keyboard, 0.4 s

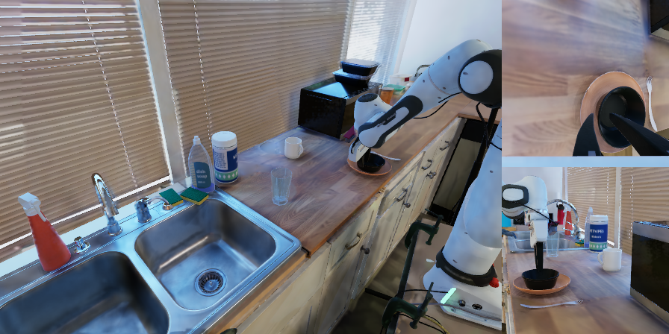R 498 624 1049, 23 95 20, 69 -30 66, 33. Camera 878, -1 52 85, 100 1 0

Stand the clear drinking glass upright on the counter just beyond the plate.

> a76 r33 s36 k3 j3
